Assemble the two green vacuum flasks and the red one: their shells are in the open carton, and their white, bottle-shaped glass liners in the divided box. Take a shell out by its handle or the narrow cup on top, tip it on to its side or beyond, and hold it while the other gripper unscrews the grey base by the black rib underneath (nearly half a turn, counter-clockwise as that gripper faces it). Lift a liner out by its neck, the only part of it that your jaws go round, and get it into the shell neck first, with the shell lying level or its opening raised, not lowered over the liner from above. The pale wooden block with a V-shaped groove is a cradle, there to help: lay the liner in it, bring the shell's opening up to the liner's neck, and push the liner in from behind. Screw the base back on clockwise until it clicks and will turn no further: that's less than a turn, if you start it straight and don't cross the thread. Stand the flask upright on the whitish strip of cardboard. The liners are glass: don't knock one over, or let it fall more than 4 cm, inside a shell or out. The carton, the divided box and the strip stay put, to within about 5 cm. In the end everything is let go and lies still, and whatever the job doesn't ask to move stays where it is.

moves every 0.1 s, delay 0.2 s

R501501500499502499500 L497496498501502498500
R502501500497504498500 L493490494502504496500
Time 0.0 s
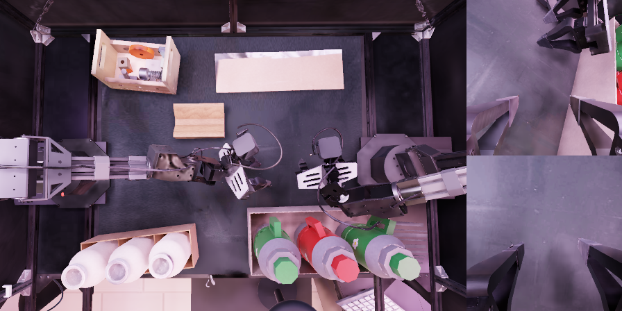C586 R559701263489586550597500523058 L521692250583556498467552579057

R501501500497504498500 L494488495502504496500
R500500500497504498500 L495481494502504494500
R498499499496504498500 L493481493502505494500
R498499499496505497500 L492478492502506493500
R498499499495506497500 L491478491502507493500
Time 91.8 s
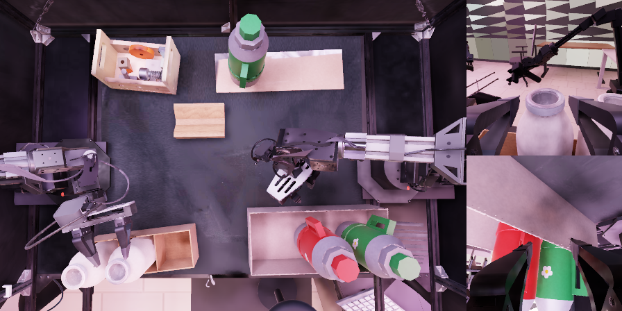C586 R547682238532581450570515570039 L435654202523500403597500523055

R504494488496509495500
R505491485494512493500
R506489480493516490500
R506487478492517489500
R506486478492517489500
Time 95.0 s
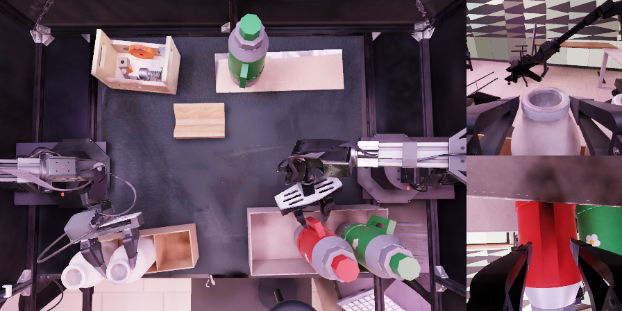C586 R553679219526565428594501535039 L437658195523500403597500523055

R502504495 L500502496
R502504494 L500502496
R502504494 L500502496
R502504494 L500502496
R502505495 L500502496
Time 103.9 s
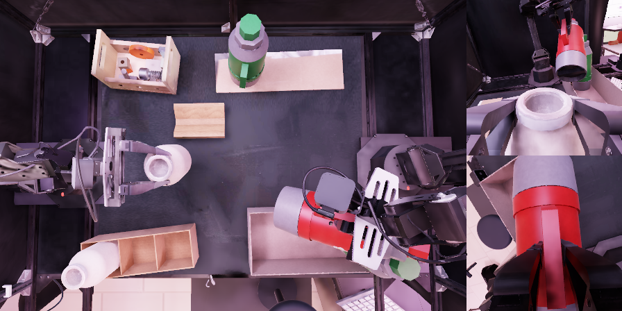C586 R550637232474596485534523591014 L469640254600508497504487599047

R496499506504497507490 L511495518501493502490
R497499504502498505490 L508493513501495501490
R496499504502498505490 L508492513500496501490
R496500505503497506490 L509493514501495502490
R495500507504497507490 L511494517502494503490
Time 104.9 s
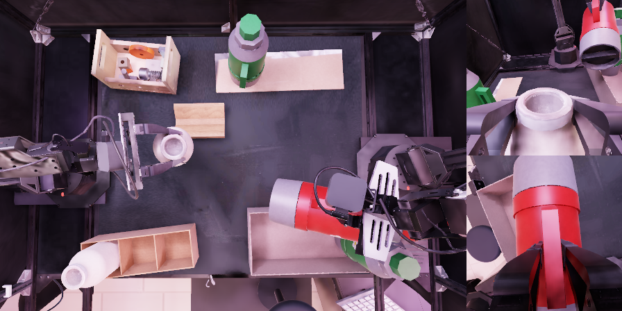C586 R548638237461592491522518596014 L475646266596523513490486598047

R496500506503498506490 L510493515502495502490
R495500507503497507490 L511495518501494503490
R494500507503497507490 L511495518501494504490
R494500508504497507490 L511494518501495503490
R494500508504497506490 L511494518502495503490
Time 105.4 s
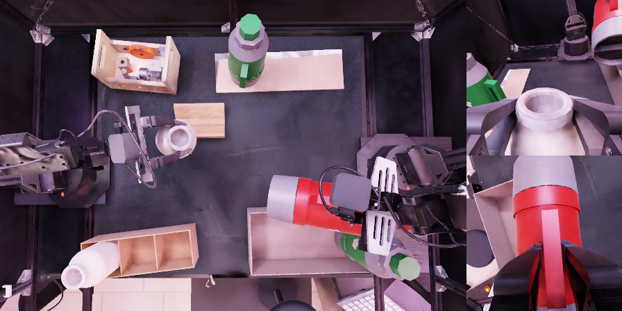C586 R548639239455589493516516597014 L477649272593530520484485598047

R495500507503498505490 L509493515502496502490
R494500507502499505490 L509493514501497502490
R494500508503498506490 L509494515501497503490
R493500510504498507490 L510494518500496503490
R493500510504498507490 L511494519499495503490
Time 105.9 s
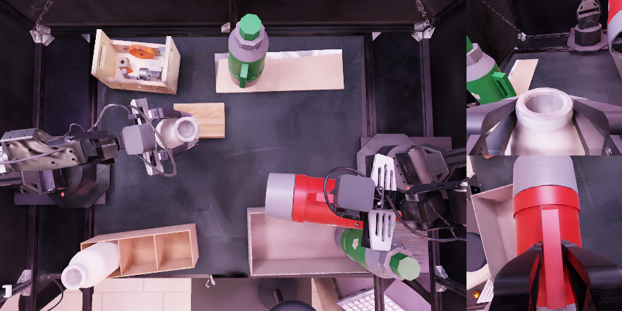C586 R547640240451587494510513599014 L480651276590537524481482597047

R493500510503498506490 L511493518499495503490
R494500509503498506490 L510494516500495503490
R494500509503499506490 L509493515501496502490
R494499508503499505490 L509492515501497501490
R494499507502499505490 L509492515501497501490
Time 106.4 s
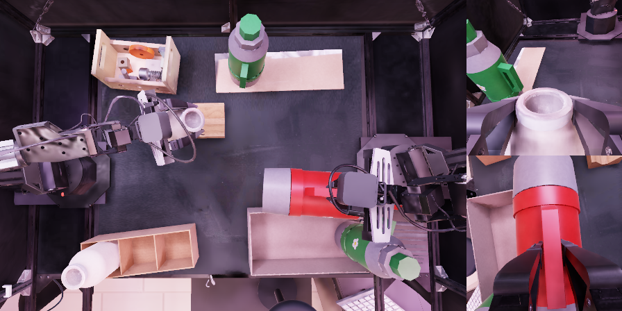C586 R546641243445583495505509600014 L482654282584546529477483596047

R494499507502499505490 L508493514501497501490
R494500507502500504490 L508491512502497501490
R494499506502500504490 L507491512
R494499506502500504490 L507490511502498500490
R494499506502499504490 L507489510
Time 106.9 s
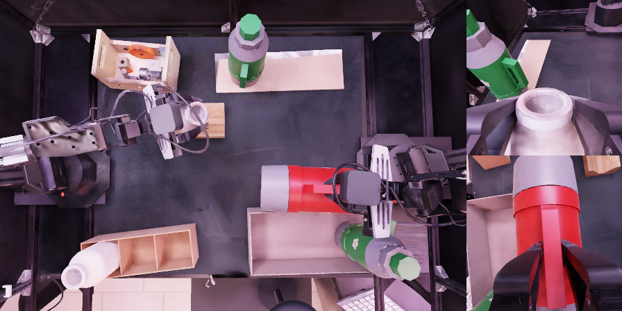C586 R545641245442581496502507600014 L484656285581550531474482595047

R495499506502500504490 L506490510501498499490
R495498506501500503490 L506489510502499499490
R495499505 L506489510502499499490
R495499505501500503490 L506489510502498499490
R495499504501500503490 L506489509
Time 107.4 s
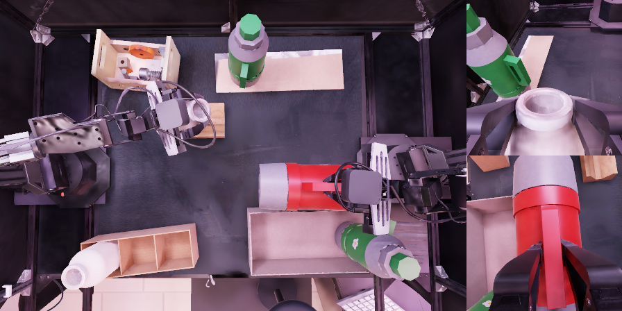C586 R544641246440580496500505600014 L485657287579553532473482595047

R495499504501500503490 L506488509502498499490
R494498504 L505488507
R495498504 L505488507
R495499504501501502490 L505488508501499498490
R495499504502500503490 L506488509
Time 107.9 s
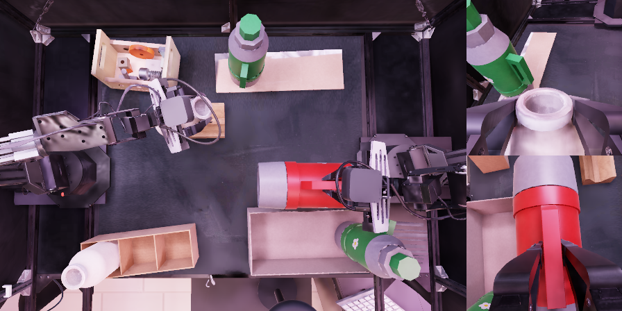C586 R544642247438579496499504600014 L485658289577555533472481594047

R495498504501500503490 L506488510502499499490
R495498504501500503490 L506488510
R495498505501500503490 L506488509502499499490
R495498504501500503490 L505488508
R495498503 L504488507
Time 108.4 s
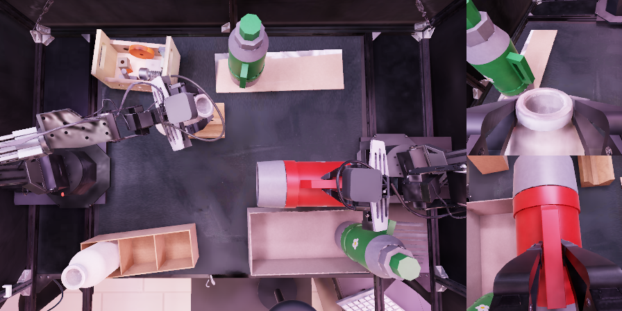C586 R544642248437578497498503600014 L486659290575556533472481594047

R495498503 L504487506502499497490
R496498503 L504486506502499497490
R497499502 L504488506502499497490
R498500501 L504486506502499497490
L503489505
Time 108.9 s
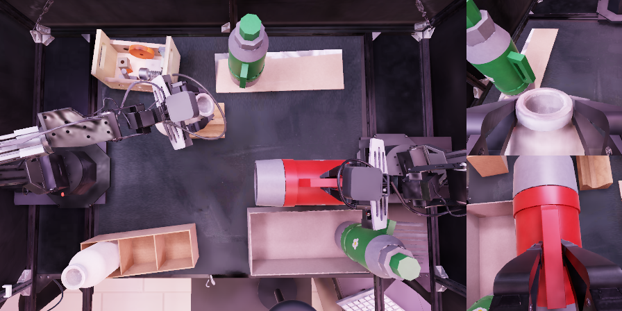C586 R543641248436577497498502600014 L487658291575556534472481594047

L502493503
L500497501
hold
hold
hold
